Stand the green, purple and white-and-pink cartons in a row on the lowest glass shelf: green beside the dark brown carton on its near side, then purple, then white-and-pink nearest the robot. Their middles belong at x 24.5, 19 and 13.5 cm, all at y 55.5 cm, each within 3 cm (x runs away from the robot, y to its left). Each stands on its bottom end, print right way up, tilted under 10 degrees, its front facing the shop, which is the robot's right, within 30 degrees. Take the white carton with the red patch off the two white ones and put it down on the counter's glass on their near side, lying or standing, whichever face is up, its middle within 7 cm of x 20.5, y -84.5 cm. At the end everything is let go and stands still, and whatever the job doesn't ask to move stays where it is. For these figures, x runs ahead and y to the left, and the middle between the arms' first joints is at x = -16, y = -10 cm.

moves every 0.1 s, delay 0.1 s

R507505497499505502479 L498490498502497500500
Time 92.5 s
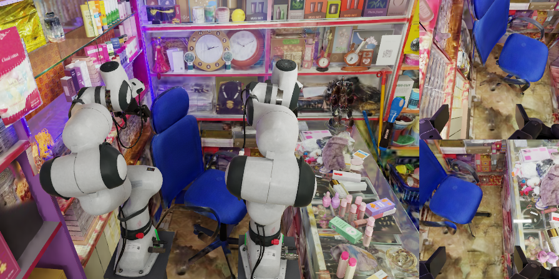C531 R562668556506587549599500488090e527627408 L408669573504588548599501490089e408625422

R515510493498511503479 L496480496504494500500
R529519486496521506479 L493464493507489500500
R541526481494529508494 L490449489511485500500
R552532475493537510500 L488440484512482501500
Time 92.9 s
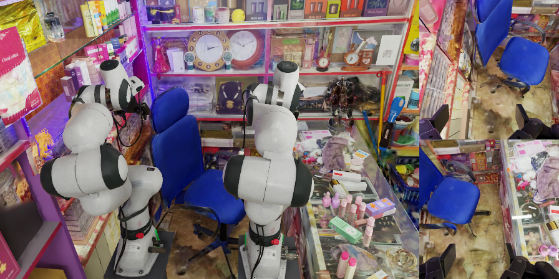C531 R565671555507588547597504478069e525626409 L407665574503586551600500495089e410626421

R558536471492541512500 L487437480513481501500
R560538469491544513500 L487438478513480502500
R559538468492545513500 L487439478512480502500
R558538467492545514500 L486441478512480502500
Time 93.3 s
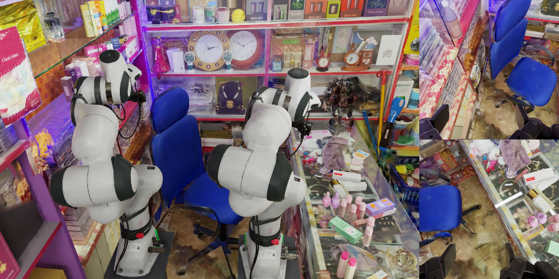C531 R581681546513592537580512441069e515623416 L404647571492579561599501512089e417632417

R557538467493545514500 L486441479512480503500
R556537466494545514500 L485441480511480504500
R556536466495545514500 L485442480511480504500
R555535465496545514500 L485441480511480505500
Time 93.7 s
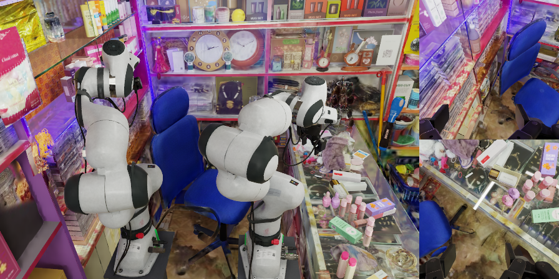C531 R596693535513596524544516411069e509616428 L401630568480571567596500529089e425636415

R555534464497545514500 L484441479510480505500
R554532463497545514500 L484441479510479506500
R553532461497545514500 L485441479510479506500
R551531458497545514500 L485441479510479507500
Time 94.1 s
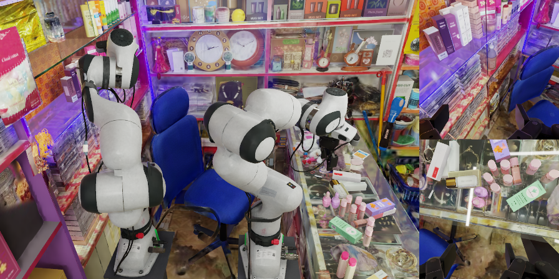C531 R610704522509598515498516401069e512608442 L397614564465562570589500545089e434637417

R549532456498546514500 L485442479510479507500
R547535455499545514500 L485441480509479507500
R545538454499545514500 L486441481509479507500
R541550458499542513500 L486444483508480507500
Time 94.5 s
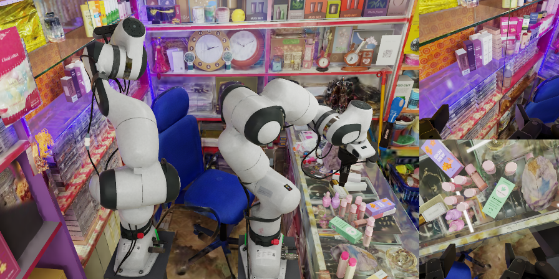C531 R622714507501599510453510412069e522602453 L394597559449552568580500560089e444637421

R537561462499539512500 L487446485507481507500
R528571475499530510500 L488455490505484506500
R520576485499523507500 L489462493504486504500
R513570495499514505500 L492475497502491502500
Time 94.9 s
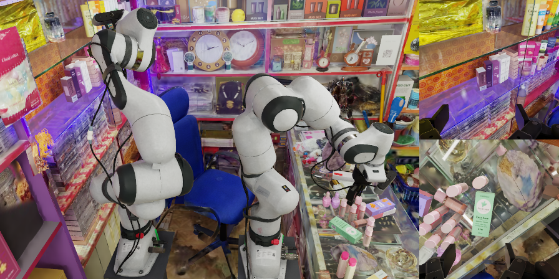C531 R630731496494599511425503434069e538599463 L391583555435542563569500572089e453636426

R508562502499508503500 L494485499501494501500
R506545505500504501500 L496492500500496500500
R506532507 L497495500500497499500
R506517506 L497495499500497499500
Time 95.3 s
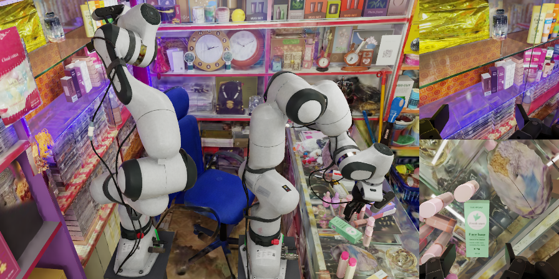C531 R631750495491599510419499441069e555600472 L390579555431540561566501575089e455635428

R506506506 L497495499501497500500
R506500505 L497495499501497500500
R506498505 L497495499
R505498505 L498495499
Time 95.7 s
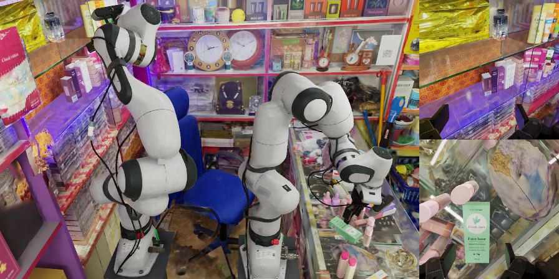C531 R631753495491599510419498442069e559601474 L390579554431541560566500575089e455635429

R505499505 L498495499
R504499504 L498495500
R504499504 L498495500
R504499504 L498495500
R504499504 L498495499
R504499504 L498495499
R504499504 L498495500
R503500503 L498496500
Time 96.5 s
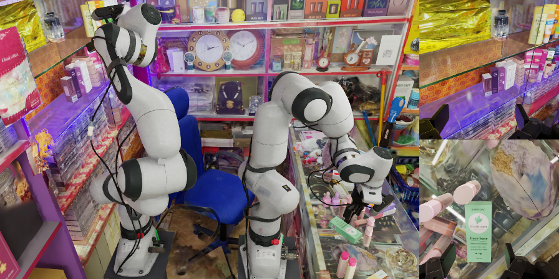C531 R632753495491599511419500442069e559601474 L390579554431540560566500575089e455635429

R502500502 L498496500
L498496500
L498496500
L498496500
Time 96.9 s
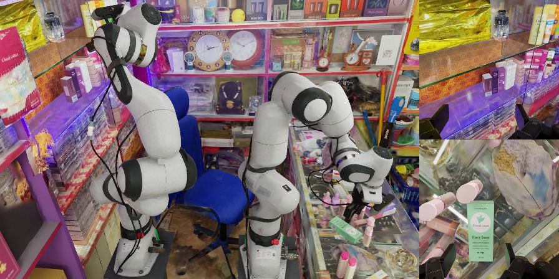C531 R633753496492599511419500442069e559601475 L390579554431540560566500576089e455635429

L499497501
hold
hold
hold
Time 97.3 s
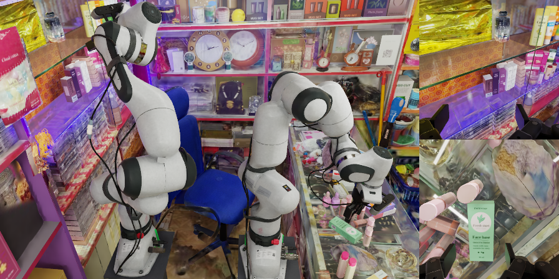C531 R633752496492599512419500442069e559601475 L390578554430540559565500576089e455634429

hold
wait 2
R499512500
R499522502
R497537503
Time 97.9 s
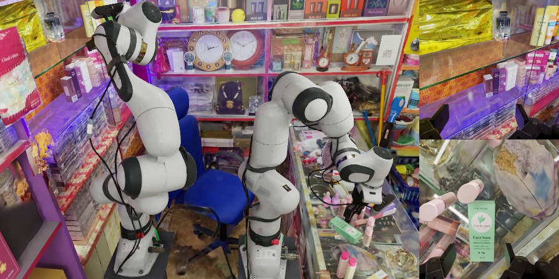C531 R633753497492599512419501442069e560602476 L390578554430540559564500577089e455634429

R496548503
R495550504
R496547504
R499537504
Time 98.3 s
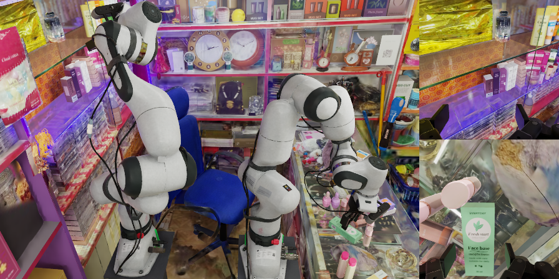C531 R631765497493599512418501442069e569606482 L389578554430540559564500577089e455634429

R501527503
R502514502
R503504501
R502498501
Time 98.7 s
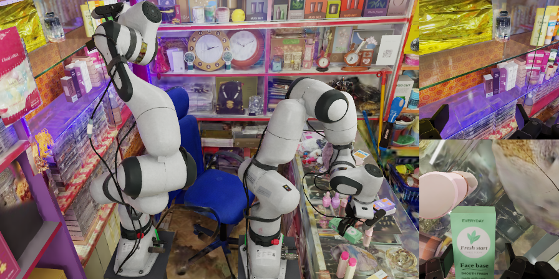C531 R631775498492599510419499442069e577611488 L389578554430540559564500577089e455634429

R501496501
R500496501
R499496501
R499496501
R499496501
R499496501
R499496501
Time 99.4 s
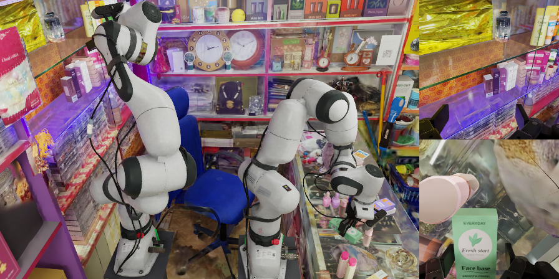C531 R631775498492599510419499442069e578611488 L389578554430540559564500577089e455634429

R499496501
R500496501
R500495501
R500495501
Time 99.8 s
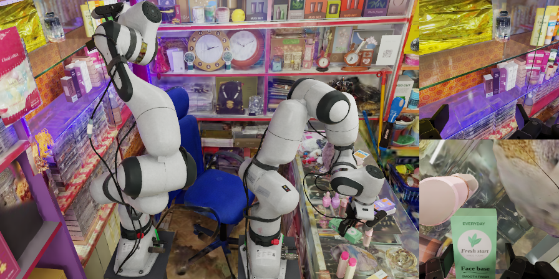C531 R631775498492599511419499442069e578611488 L389578554430540559564500577089e455634429

R499495501
R499496502
R499496501
R499496501
R499496501
R499496501
R499496501500500500460
R499496501500500500460
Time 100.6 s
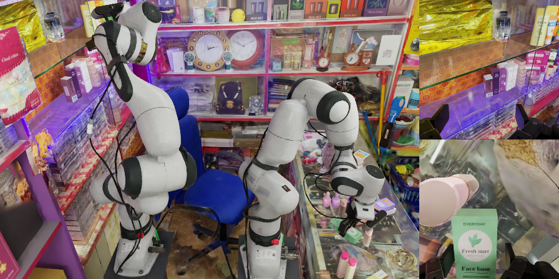C531 R631775498492599511419500442068e578611487 L389578554430540559564500577089e455634429

R499496501500500500460
R499496501500500500460
R498497501500500500460
R497497500500500500460
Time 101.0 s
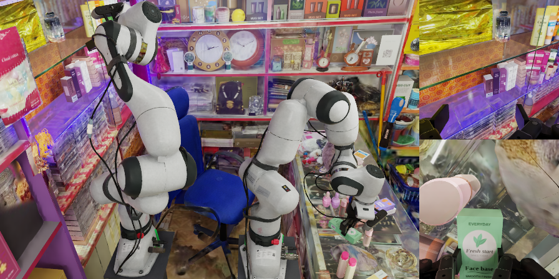C531 R632775498492599511419500442046e578611487 L389578554430540559564500577089e455634429

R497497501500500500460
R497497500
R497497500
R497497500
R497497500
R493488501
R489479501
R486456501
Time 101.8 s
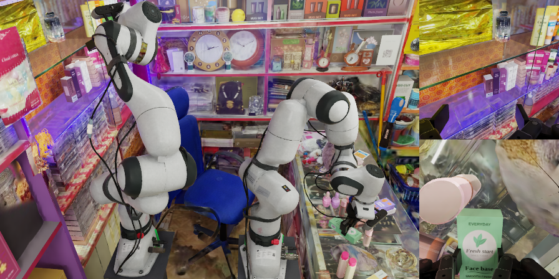C531 R632774498492599511419501442046e576610486 L389578554430540559564500577089e455634429

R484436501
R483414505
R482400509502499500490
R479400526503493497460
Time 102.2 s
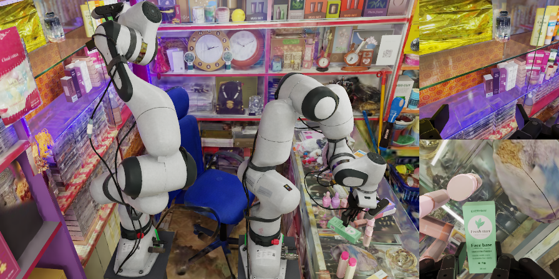C531 R631758499492599509419499441038e563603479 L389578554430540559564500577089e455634429

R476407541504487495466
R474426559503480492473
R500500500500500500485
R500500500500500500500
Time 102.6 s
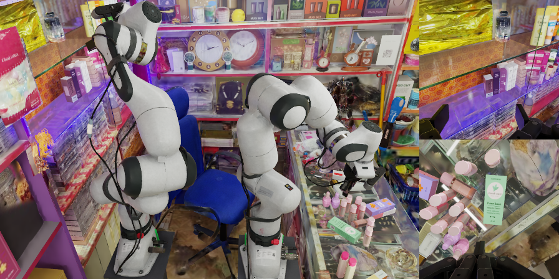C531 R626730511496599515427508432001e539599463 L389578554430540559564500577089e455634429

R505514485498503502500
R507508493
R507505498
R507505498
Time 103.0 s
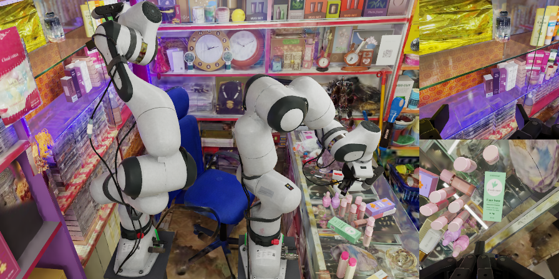C531 R625731510496599516426508433001e537599461 L390578554430540559564500577089e455634429

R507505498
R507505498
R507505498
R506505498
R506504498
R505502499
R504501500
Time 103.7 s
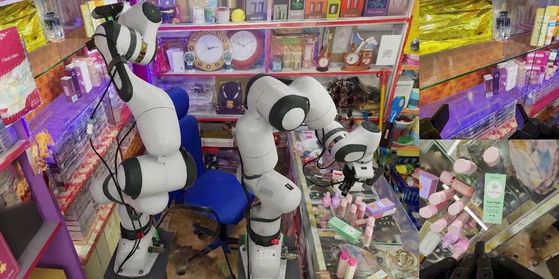C531 R626732509496599515426507433001e538599462 L390578554430540559564500577089e455634429

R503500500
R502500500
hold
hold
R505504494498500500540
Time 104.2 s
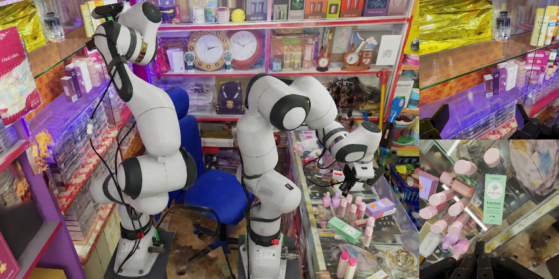C531 R627732509496599515426507433001e539599463 L390578554430540559564500577089e455634429

R508509488497501501540
R514519475495503501540
R519527465493505501540
R520536461492505501538
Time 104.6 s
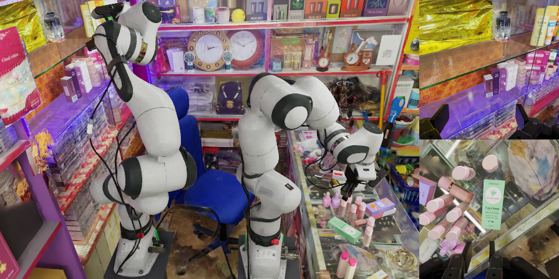C531 R629735506496599512426505433034e542599464 L390578554430540559564500577089e455634429

R520542462492505501525
R514544474494504501513
R508545484496502501500
R503540493
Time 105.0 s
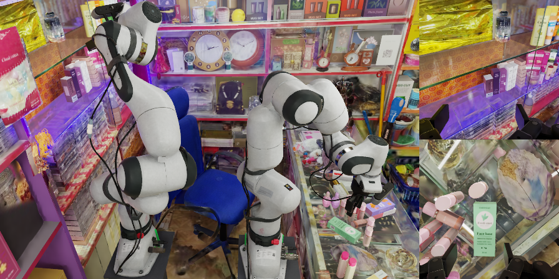C531 R633746496496600505423500436065e552600470 L390578554430540559564500577089e455634429

R501535499
R500526503
R500520506
R499511506
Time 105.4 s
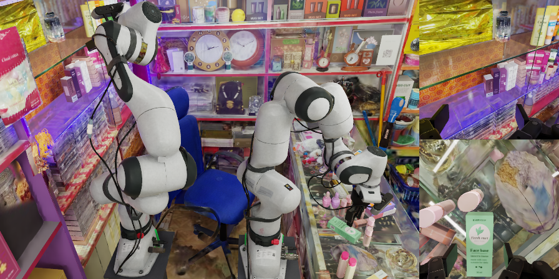C531 R634757494496600502423498436065e561602477 L389578554430540559564500577089e455634429

R499505506
R499501506
R499499506503501500500
R498499506503501500500
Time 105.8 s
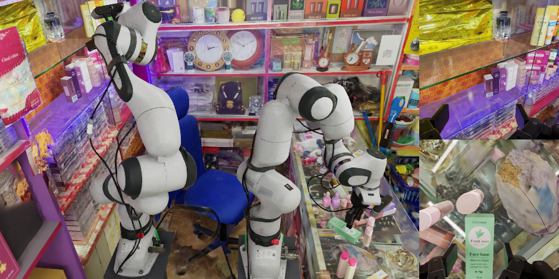C531 R634759494495600502423498436065e564603479 L389578554430540559564500577089e455634429

R498499506503502500500
R498499505502502501500
R498499505
R497499505
R497500505
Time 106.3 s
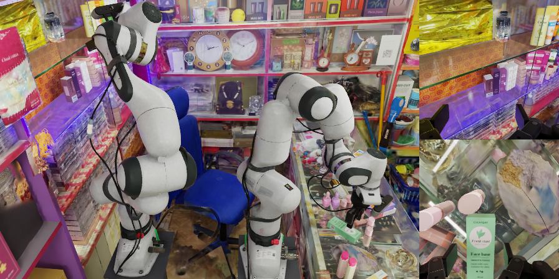C531 R634759494496600502423498436065e564603479 L389578554430540559564500577089e455634429

R496500505
R496500505
R496500505
R496500505
R496500505
R496500505
R497500503
R497500501
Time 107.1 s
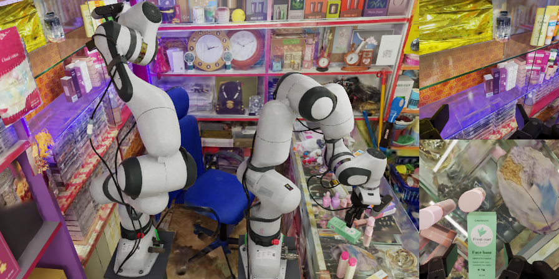C531 R634759495495600503422498437065e564603479 L389578554430540559564500577089e455634429

R498500500
R498500500
R498500499
R495512501
R492524502501500500500
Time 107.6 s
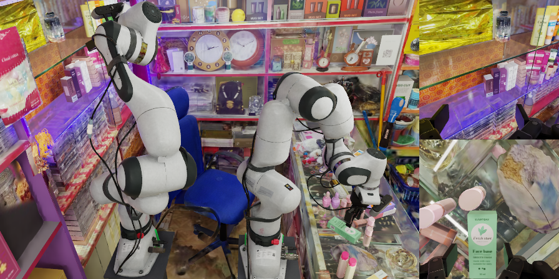C531 R634759496495600504422499437065e564604480 L389578554430540559564500577089e455634429

R492535502
R494543499
R496541496
R499534494
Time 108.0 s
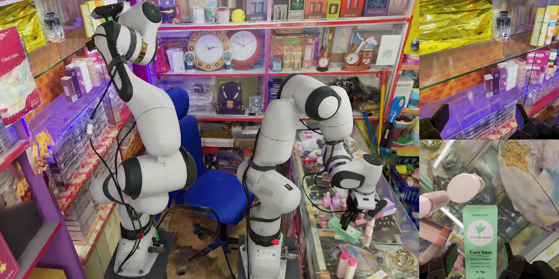C531 R631767498495600506422499437065e570606485 L389578554430540559564500577089e455634429

R504520494
R507509495
R507501495
R507498496
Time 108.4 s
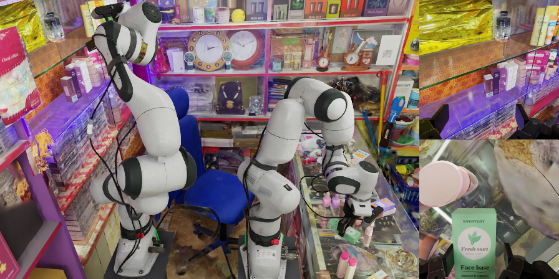C531 R630775498494600504422497437065e576611489 L389578554430540559564500577089e455634429

R505497496
R504497496
R504497496
R504497496
R504497496
R503497497
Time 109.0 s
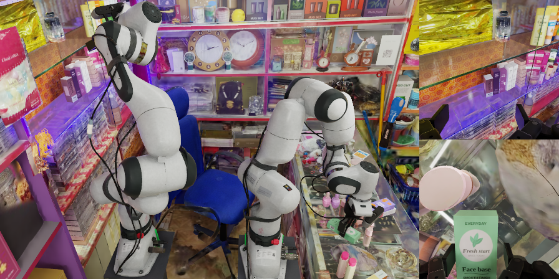C531 R631775497494600504422498437065e576611489 L390578554430540559564500577089e455634429

R502498498
R500498499
R500498501
R499498501
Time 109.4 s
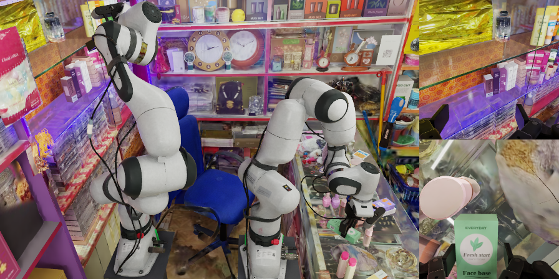C531 R631775496495600504422499437065e577611488 L390578554430540559564500577089e455634429

R499498501
R499498501
R500498500
R500498500
R499498500
R499498500
R499498500
R499498500501500500460
R499498500501500500460
R499498500501500500460
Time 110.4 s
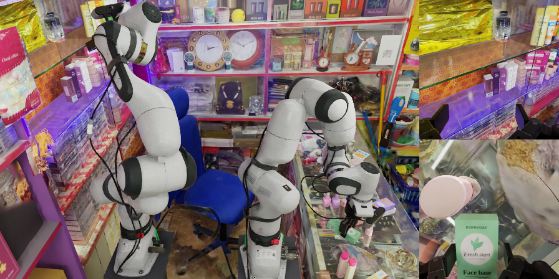C531 R631775497495600504422499437057e577611488 L390578554430540559564500577089e455634429

R499498500501500500460
R499498500500500500460
R499498501500500500460
R499498501500500500460
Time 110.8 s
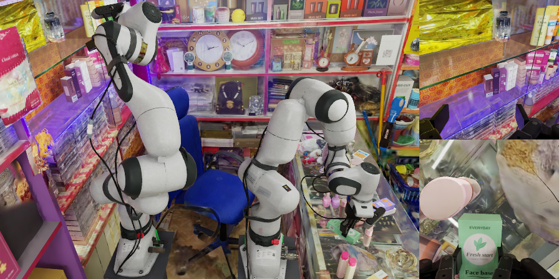C531 R632775496495600505422499437046e577611488 L390578554430540559564500577089e455634429

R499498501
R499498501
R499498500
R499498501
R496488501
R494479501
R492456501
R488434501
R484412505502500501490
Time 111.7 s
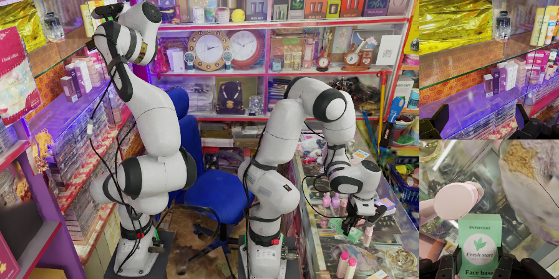C531 R633771496496600503423499437046e573608485 L390578554430540559564500577089e455634429

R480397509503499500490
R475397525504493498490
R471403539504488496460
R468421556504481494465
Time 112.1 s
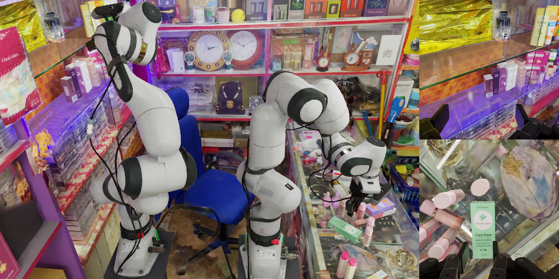C531 R632744500496600505425501433032e552600471 L390578554430540559564500577089e455634429

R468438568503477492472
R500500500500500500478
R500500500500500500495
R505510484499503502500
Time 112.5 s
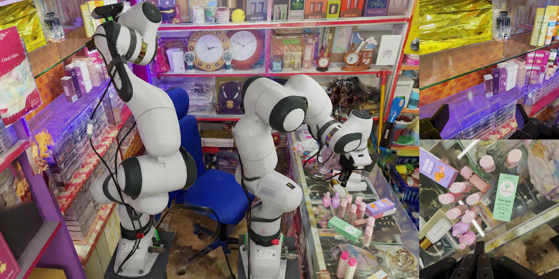C531 R627727516502599511436509424001e536599460 L390578554430540559564500577089e455634429

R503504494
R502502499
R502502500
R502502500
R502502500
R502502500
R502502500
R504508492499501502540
